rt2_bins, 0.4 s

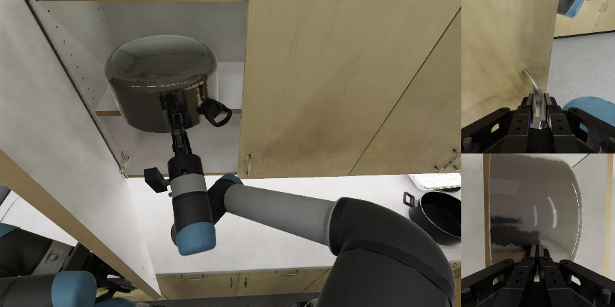R 373 132 707, 94 21 28, -29 -1 96, 1. L 80 259 441, -10 -71 -70, -99 14 0, 14. Camera -61 19 1074, 67 -3 -75, -2 -100 2

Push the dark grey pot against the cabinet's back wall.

0 137 125 128 128 128 128 255 128 128 128 128 128 128 215
